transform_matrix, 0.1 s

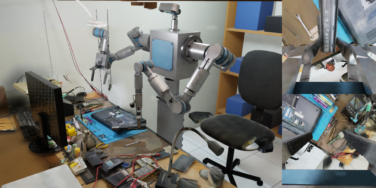R 343 -416 205, 25 3 -97, 57 -81 13, 92. L 323 88 69, 0 1 -100, -54 -84 0, 46. Camera 1094 1239 773, -53 -78 -34, -83 56 0
right matrix: 0.783 0.569 0.252 0.343 0.582 -0.813 0.027 -0.416 0.220 0.125 -0.967 0.205; gripper: 0.092
left matrix: 0.841 -0.541 -0.003 0.323 -0.541 -0.841 0.006 0.088 -0.006 -0.004 -1.000 0.069; gripper: 0.046

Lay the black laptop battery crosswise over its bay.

left matrix: 0.686 -0.728 0.006 0.329 -0.728 -0.686 0.005 0.070 0.000 -0.007 -1.000 0.075; gripper: 0.000
